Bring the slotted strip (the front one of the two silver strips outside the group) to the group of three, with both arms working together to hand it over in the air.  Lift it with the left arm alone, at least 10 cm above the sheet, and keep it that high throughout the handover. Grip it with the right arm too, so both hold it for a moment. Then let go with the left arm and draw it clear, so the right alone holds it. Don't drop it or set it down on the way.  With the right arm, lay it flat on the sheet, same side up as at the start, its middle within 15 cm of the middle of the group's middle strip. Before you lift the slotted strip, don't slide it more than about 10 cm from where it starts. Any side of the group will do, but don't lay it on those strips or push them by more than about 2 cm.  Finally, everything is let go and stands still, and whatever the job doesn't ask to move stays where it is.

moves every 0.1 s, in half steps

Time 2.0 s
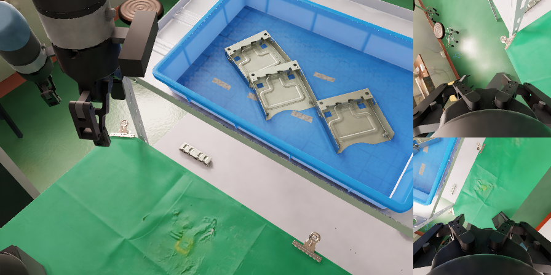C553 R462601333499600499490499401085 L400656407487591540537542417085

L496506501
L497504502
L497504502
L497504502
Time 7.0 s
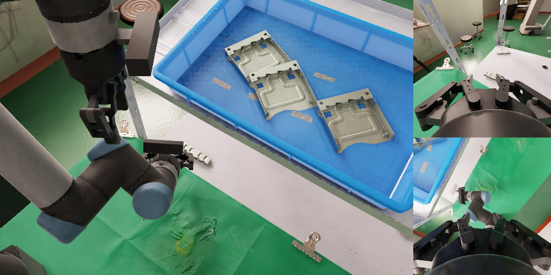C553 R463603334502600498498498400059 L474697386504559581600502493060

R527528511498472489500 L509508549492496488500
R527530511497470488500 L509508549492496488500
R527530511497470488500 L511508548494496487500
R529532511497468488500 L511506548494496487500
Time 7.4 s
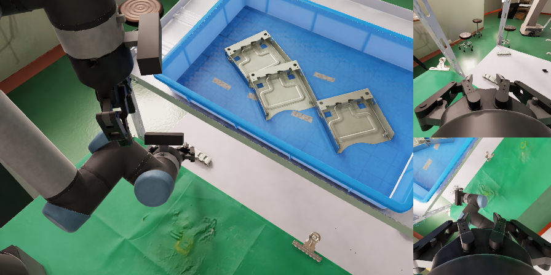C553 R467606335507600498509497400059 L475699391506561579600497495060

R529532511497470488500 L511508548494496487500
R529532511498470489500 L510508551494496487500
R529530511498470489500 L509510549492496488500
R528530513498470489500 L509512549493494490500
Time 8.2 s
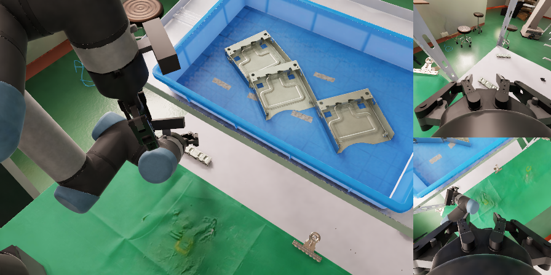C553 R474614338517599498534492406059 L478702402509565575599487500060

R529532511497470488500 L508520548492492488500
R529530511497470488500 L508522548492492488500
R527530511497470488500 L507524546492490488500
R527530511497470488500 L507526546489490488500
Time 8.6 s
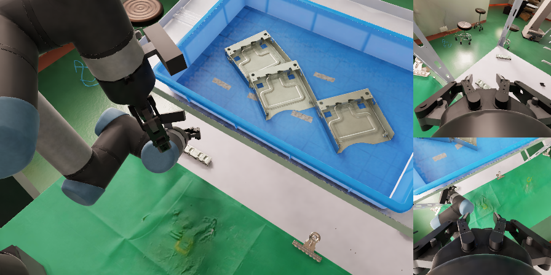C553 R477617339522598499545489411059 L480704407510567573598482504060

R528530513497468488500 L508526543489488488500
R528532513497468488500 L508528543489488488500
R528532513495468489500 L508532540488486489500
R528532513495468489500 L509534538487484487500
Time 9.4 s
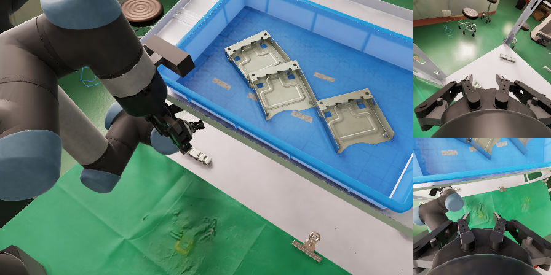C553 R484625342531595503565481426059 L483712416508574566595473519060

R528530513498470489500 L515544519476474490500
R527528511498472489500 L515544514474472491500
R524526510496474491500 L516546509473470492500
R523526509496474491500 L516546506471468493500
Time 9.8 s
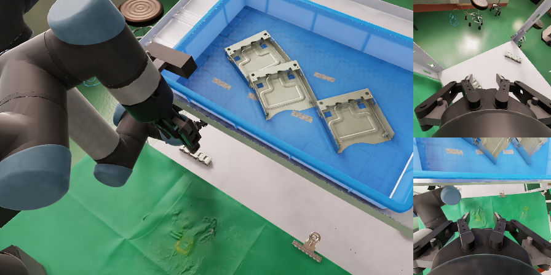C553 R487628344535594506573477435059 L484717417504581559591472532060

R523524509496474491500 L517546500468466495500
R523524509496474491500 L518544495466466496500
R522524507496476491500 L519544492464464498500
R520522508496478491500 L518540488464464498500
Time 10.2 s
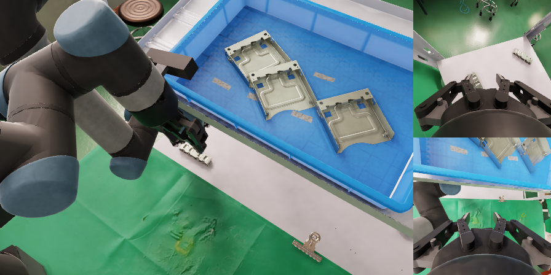C553 R489631345538592508578473444059 L487723417498588547584476548060

R516518506497484492500 L515532490472472497500
R515516504498484494500 L513528487472472497500
R513514505498484494500 L512524485473474496500
R513514505498484494500 L512520482474474498500
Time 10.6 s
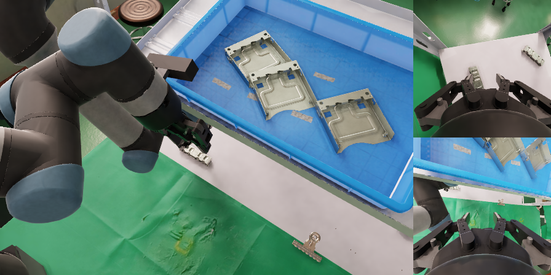C553 R491633346540591510581470450059 L489726415495593536578482560060

R513514505498484494500 L512518482476476497500
R512514504498486494500 L512516482476476497500
R512514504498486494500 L510514483479478497500
R512512504499488496500 L509514484482480498500
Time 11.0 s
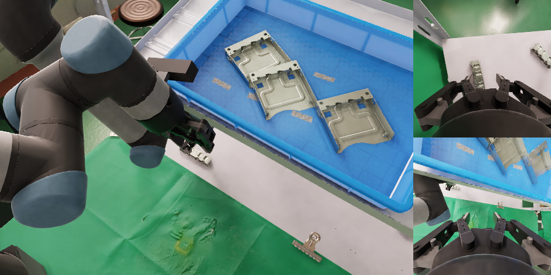C553 R493634346541590512583468455059 L490728412493596526571487569060

R509510503499490496500 L507510488484484498500
R509508503499490496500 L505508489487486499500
R508508502499492496500 L505506489487488499500
R508508502498492497500 L505504489487488499500
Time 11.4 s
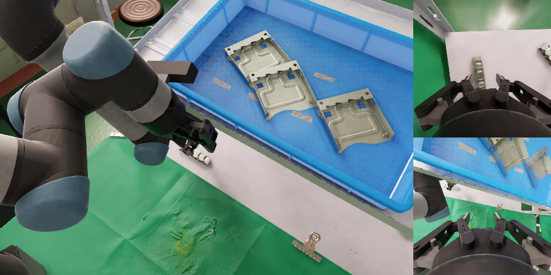C553 R494635347542590513585466459059 L491729410492598519567491574060

R508508502498492497500 L505504489490488500500
R508508502498492497500 L503504491490490500500
R508508502499492498500 L503504491490490500500
R508508502501492497500 L502504492492490498500
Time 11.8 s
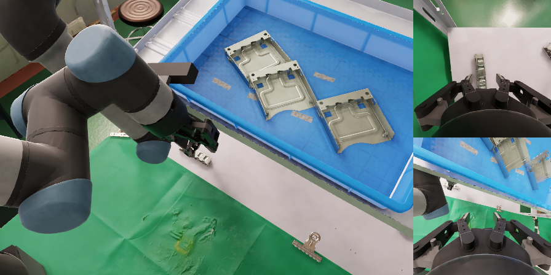C553 R495636347543589514586465462059 L492730409492599515563494577060

R506506501501494497500 L503502493493492500500
R506506501 L502502496494494499500
R504504499499496498500 L502502496496494501500
R506504501499496498500 L502502496496494501500
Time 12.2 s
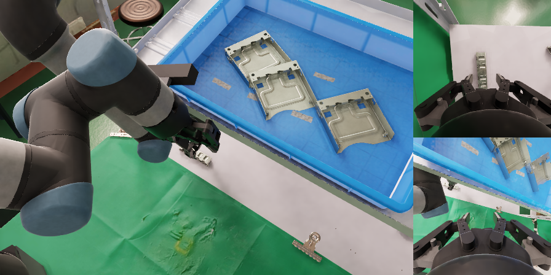C553 R495637347543589515586464464059 L492730408492599512561495579060

R506506501499494498500 L502502496494494499500
R506506501499494498500 L502502496493492500500
R506506501499494498500 L502502496493492500500
R506506501501494497500 L502502496493492500500
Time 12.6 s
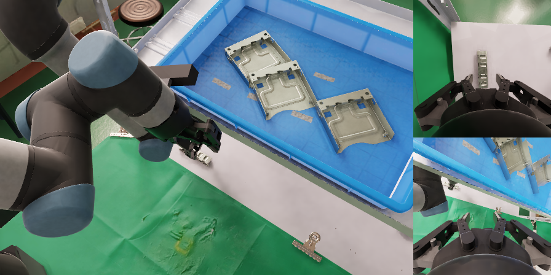C553 R496637347544589516587463467059 L493730407492599509559497581060

R506506501501494497500 L503502493493492500500
R506506501501494497500 L501502494494494499500
R506506501499494498500 L501502494494494499500
R504504499 L501502497496496501500
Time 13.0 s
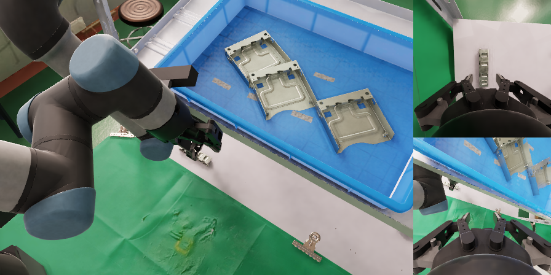C553 R496638348544588517587462469059 L493730406492599506557499582060

R503502501
hold
hold
hold
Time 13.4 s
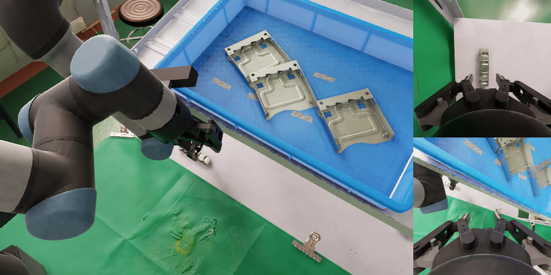C553 R496638348544588517588462470059 L493730406492600505556500583060

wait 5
L508506494499500496500
L515512490498502494500
L520516487497502492500
L519520485496502493500
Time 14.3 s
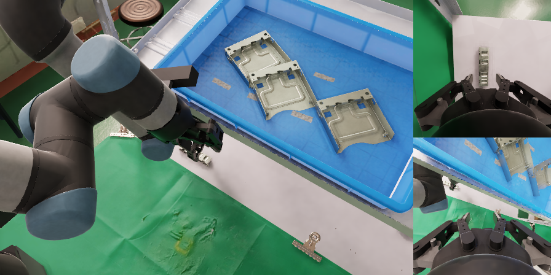C553 R496638348544588517587462470059 L494732406493600505556500583060

L517522486496502493500
L511522488
L509520492
L505518494
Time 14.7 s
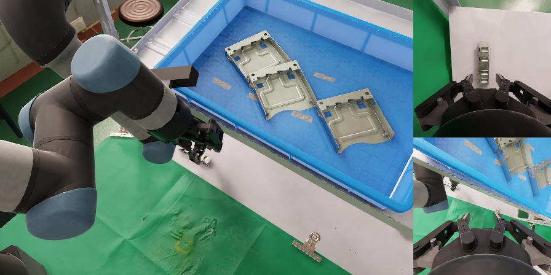C553 R496638348544588517587462470059 L496734405495600503556500583060

L504514495
L502512496
L502508496
L502506496
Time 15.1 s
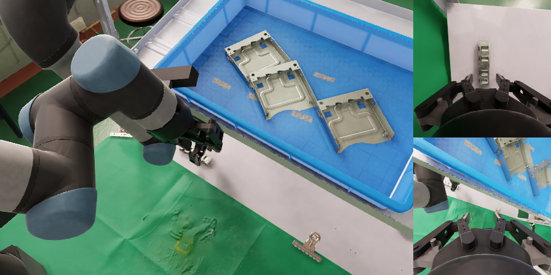C553 R496638348544588517587462470059 L496736405496600503556500583060

L502504496
L502502496
hold
L501498497500502500460
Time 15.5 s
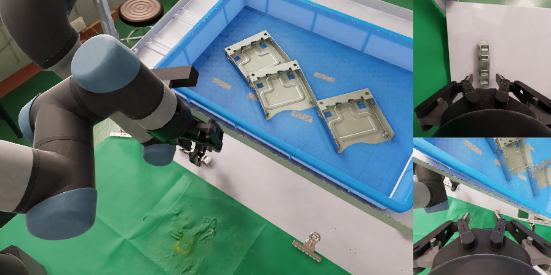C553 R496638348544588517587462470059 L496736404496600503557500582060

L501498497500502500460
L499498498500502500460
hold
L500498500500500500460
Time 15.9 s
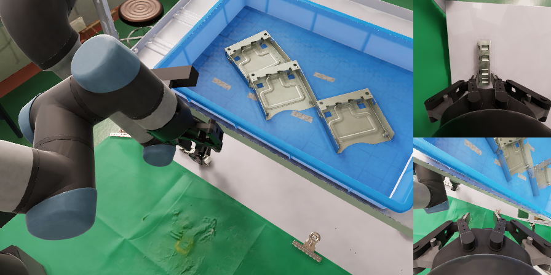C553 R496638348544588517587462470059 L496736404496600503557500582031

L498498501500500500466
L498498501500500500472
L498498501500500500472
L498498501500500500472
L501498502
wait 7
L500496500
L500492500
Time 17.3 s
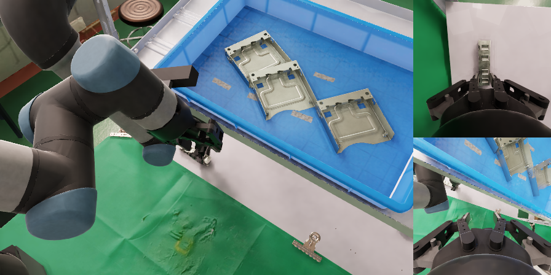C553 R496638348544588517587462470059 L496736404496600503557500582028

L500484500
L498476501
L497470499
L494464499
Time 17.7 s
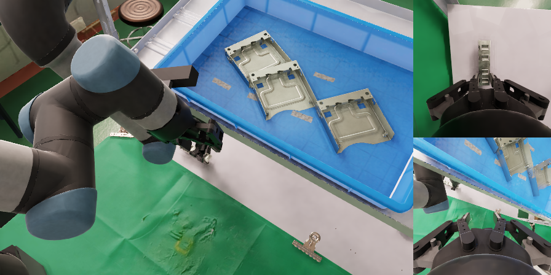C553 R496638348544588517587462470059 L497733404496600503557500582028

L494472499
L494480499
L494490499
L494496499
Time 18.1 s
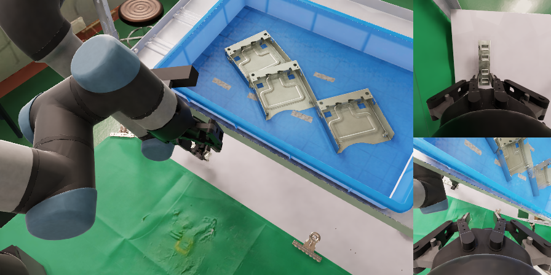C553 R496638348544588517587462470059 L496730404496600503557500582028

L496500498
L496502498
L499504498
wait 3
L494502509508510504490
L487500521514522507490
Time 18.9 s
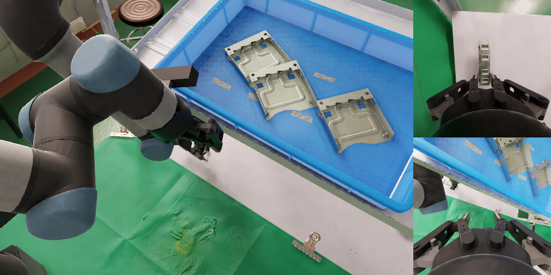C553 R496638348544588517587462470059 L496730404495600504558500581028

L480498531523532509490
L477496537527540511490
L474490540529546511490
L472486541532550512490
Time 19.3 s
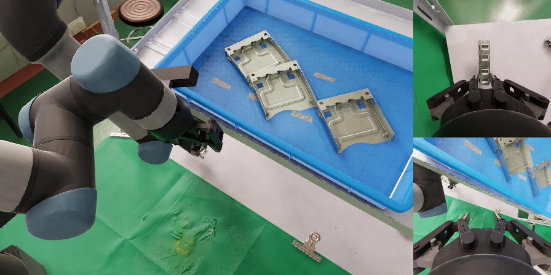C553 R496638348544588517587462470059 L493730408493599515570494571028

L472480541532552512490
L471478539533554514490
L473472535535554512490
L474468530536556514490
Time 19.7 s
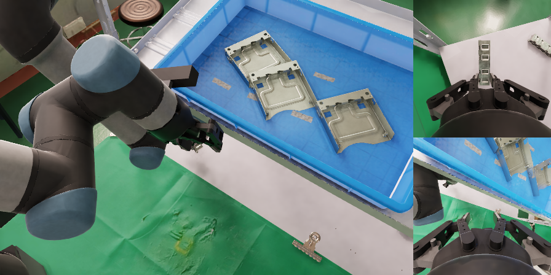C553 R496638348544588517587462470059 L489728413493595530584490553028

L475462524538556513490
L477458520538556513490
L480454516537558511490
L482452512537558511490
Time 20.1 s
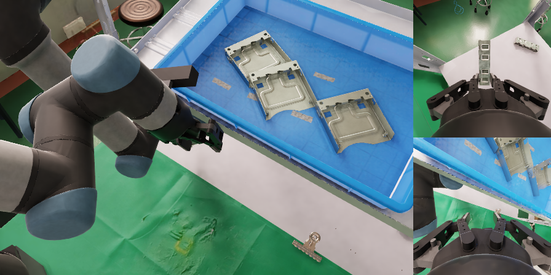C553 R496638348544588517587462470059 L486723415496589546595488530028

L485450506534560511490
L489448502534560511490
L493448497531562510490
L497448495531562510490
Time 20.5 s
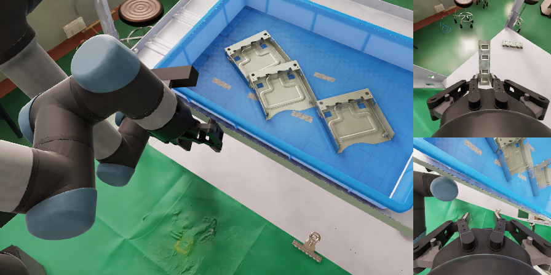C553 R496638348544588517587462470059 L485718416506582557599490504028

L500450490529562511490
L505454487528562513490
L510456483529562514490
L515458480527564515490
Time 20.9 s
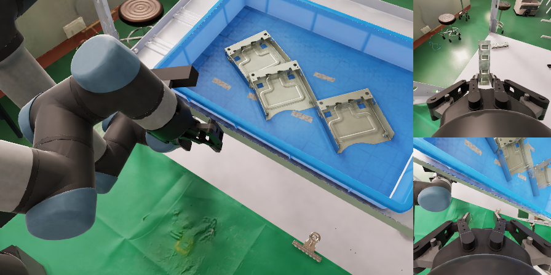C553 R496638348544588517587462470059 L485713414518575564597497477028

R502502499 L519460478527564515490
R502504499501498497500 L522462475526564516490
R503508498501496497500 L525466473525564515490
R506514498502492496500 L527468472526564516490
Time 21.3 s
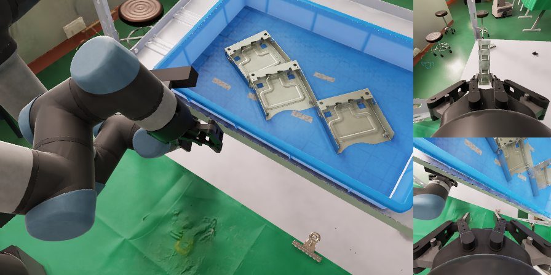C553 R496639348545588517587461470059 L488708411530570565588506452028

R509524499503486493500 L527474472525562515490
R512532497504480492500 L527476472525558515490
R511530498504480492500 L521484478519546514490
R512534497504478492500 L521486478519544514490
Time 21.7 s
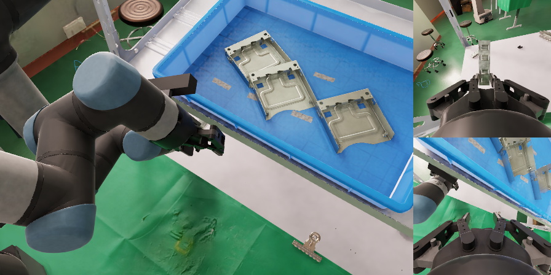C553 R498642347546586521588459476059 L492705408542566562573517434028

R515536497503476491500 L522488475519544514490
R513530498504480492500 L518490480515536512490
R513534498504478492500 L520490479517538510490
R515536497503478491500 L520490477517540510490
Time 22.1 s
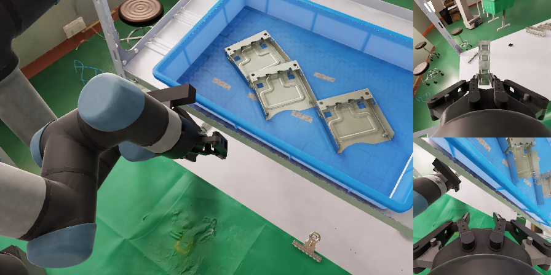C553 R499646347546584527589457483059 L494703405549564559560525424028

R513530498503480493500 L518492480514534510490
R513534498503478491500 L519492478517538510490
R516536499503476491500 L522492475517540510490
R513530501504480492500 L518494480514534510490
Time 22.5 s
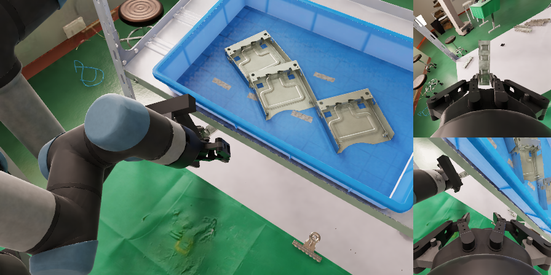C553 R501649347547582532588454491059 L497702402555562555547532417028

R514534500504478492500 L521494478516536509490
R517536500503478491500 L524494474517538510490
R514530500503482493500 L521494478513532508490
R514534500503480491500 L522494475516534509490
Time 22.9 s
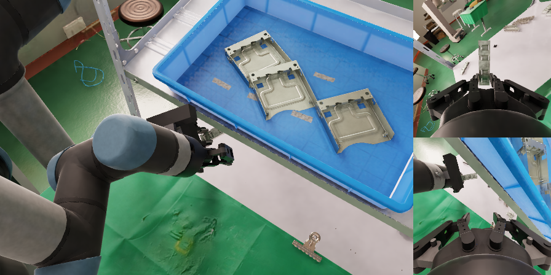C553 R503653347546580538587451498059 L499701399561561550533539414028

R517536500503478491500 L525492473516538509490
R514530500504480492500 L521494478514532507490
R516532502503478491500 L522494475516534509490
R518534502503478491500 L524494474517536508490
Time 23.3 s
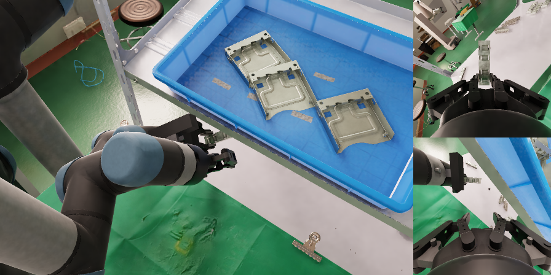C553 R504657347546578543585448505059 L502700396566561545519545413028

R516530502502480492500 L520496479514530507490
R517532503503480491500 L523494477517534508490
R519534504503478491500 L525494476517536508490
R518528502503482491500 L521496481514530507490
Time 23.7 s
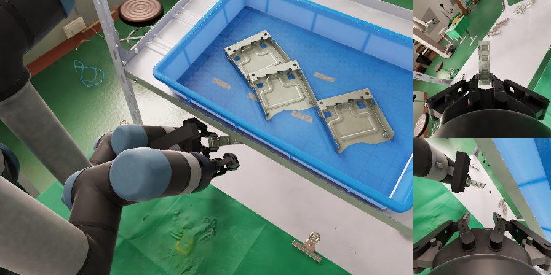C553 R506661347544576548583445511059 L505699393570560539505551414028

R519530504503480491500 L523496480517534508490
R522532504502478489500 L523494477517536508490
R519528504503480491500 L519496482516530506490
R522530504502478489500 L521496481516530506490
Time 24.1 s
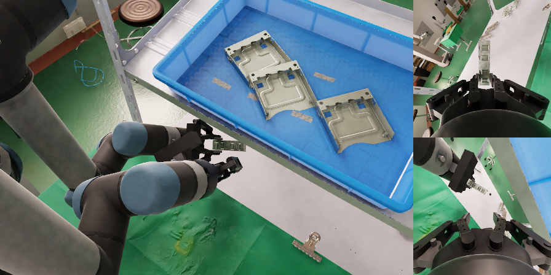C553 R508665348543574552579442518059 L507698390573560533491557418028

R523532506504478488500 L520496479516530506490
R523532506502478489500 L520496479516528506490
R526534506504476488500 L521496478516532506490
R526536506504476488500 L523496477518534505490
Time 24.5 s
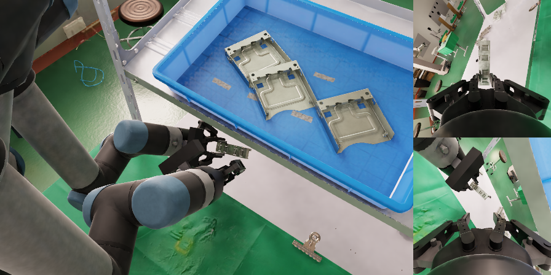C553 R510669348541571557575438524059 L510697387575559528480562424028

R524532508502478489500 L520496479518530505490
R524532508502478489500 L520496479517530503490
R523530506502480489500 L518496480515526504490
R523530506502480489500 L518498483515526504490
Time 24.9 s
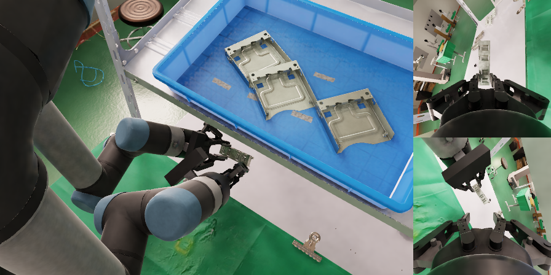C553 R513673349539569561569434530059 L512697384578559522469566431028

R522528507502480489500 L516498484512524504490
R518520505502486492500 L510500490509518503490
R515520504502486492500 L510500490509516503490
R515518504503488493500 L510500490509516503490
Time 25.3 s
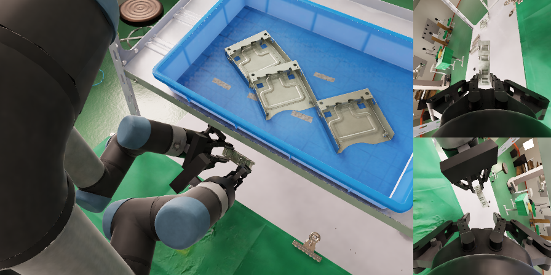C553 R515675350537567564564432534059 L514696382578559518463569437028

R515518504503488493500 L510500490511516502490
R515518504503488493500 L510498490511516502490
R515518504503488493500 L510500490508516502490
R512516504501490494500 L510500493508514502490
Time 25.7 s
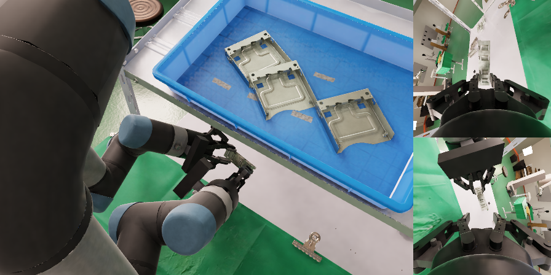C553 R516677351535565567561429537059 L515696380579559515458571443028

R512514504501492494500 L508500494508512502490
R511514502501492494500 L508500494508512502490
R509512503501492494500 L508500494506512501490
R509512503499494496500 L507500496506510501490
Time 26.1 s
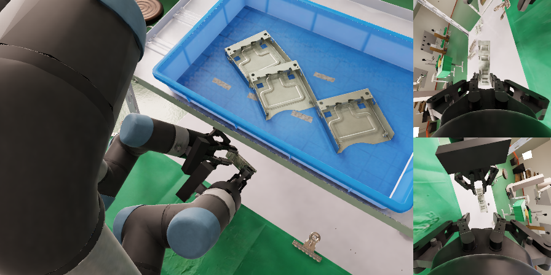C553 R517679351534564568558428539059 L516696379579559513455572447028

R509510503501494497500 L507500496506510501490
R508510502501494497500 L506500498506508501490
R508510502501494497500 L506502498506508501490
R507510503501494497500 L506502498506508501490
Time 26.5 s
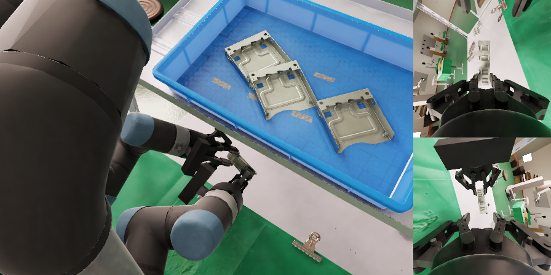C553 R518680351534564569556427540059 L517695378580559511453573451028

R507510503 L506502498506508501490
R507508503501496497500 L504502499506508501490
R507508503 L504502499504506502490
R506506501501496497500 L503502501503506501490
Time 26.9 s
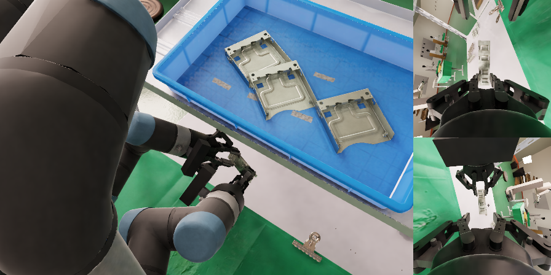C553 R518681352533564570554427541059 L517695377580559509451574454028

R506506501 L504502499503506501490
R507506503501496497500 L504500499503506501490
R507508503 L504500499504506502490
R508508502501496497500 L504500499506506501490
